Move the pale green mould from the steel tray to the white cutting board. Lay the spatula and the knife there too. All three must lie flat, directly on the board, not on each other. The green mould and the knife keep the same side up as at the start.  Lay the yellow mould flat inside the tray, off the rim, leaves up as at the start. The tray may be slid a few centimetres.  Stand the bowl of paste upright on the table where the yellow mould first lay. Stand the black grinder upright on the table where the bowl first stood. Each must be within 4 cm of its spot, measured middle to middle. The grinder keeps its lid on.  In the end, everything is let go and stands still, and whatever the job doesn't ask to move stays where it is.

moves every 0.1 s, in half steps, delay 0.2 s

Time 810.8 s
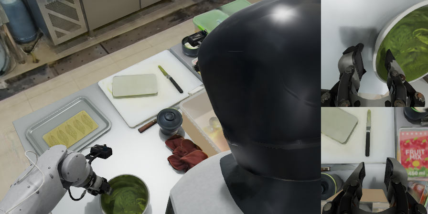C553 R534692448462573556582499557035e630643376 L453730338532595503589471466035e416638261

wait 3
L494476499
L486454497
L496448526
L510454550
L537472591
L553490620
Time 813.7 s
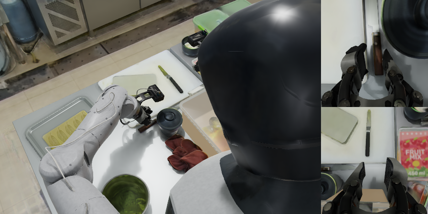C553 R534692448462573556582499557035e630643376 L490732413539588527555501416026e444656318

hold
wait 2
L504504501
L508508502
L506506501
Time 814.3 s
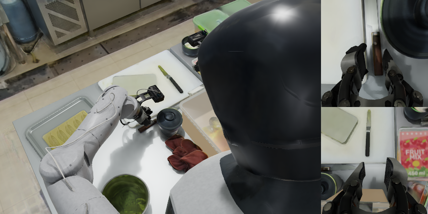C553 R534692448462573556582499557035e630643376 L490732412539588527555501416026e444656318

L505508503
L505510503
L506508501
L502508500
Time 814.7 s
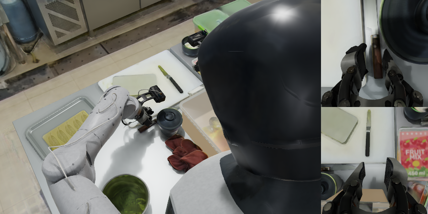C553 R534692448462573556582499557035e630643376 L492733413539588527555501416026e445656318

L501510502
L500512500
L500512500
L500510500
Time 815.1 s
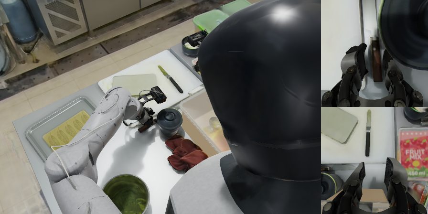C553 R534692448462573556582499557035e630643376 L492735413539588527555501416026e446657319

L502510500
L502508500
L500504498
hold
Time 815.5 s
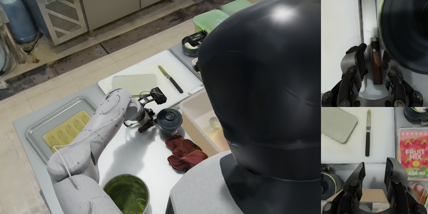C553 R534692448462573556582499557035e630643376 L492737414539588527555501416026e447658319

hold
L500506498
L501512496
L501514494
L501512496
L502510500
